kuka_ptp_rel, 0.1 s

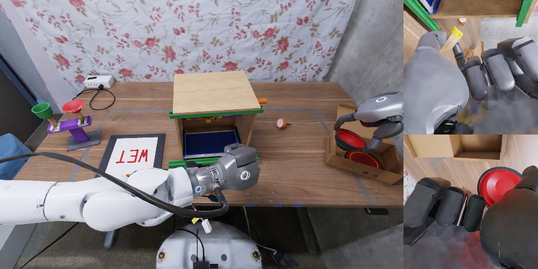R joints -78 -60 38 -104 -29 53 52, 415 -431 178, 5 -26 -96, -94 -35 5, 82, tips -70 -118 229, -70 -222 228, -20 -142 134, -1 -145 130, 17 -145 120. L joints 14 63 94 -147 111 6 -19, 345 -70 164, 88 -5 -47, 14 -92 36, 14, tips -71 155 213, -73 180 215, -35 150 115, -16 152 116, 7 157 113. Camera 42 28 609, 68 1 -74, 0 -100 -1

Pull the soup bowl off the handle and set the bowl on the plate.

R: PTP_REL {A1 0.53, A2 0.46, A3 0.14, A4 2.01, A5 -2.71, A6 1.25, A7 -1.60}
R: GRIP(39.1)
L: PTP_REL {A1 0.73, A2 0.02, A3 -0.08, A4 0.27, A5 -1.45, A6 1.74, A7 0.20}
L: GRIP(0.0)
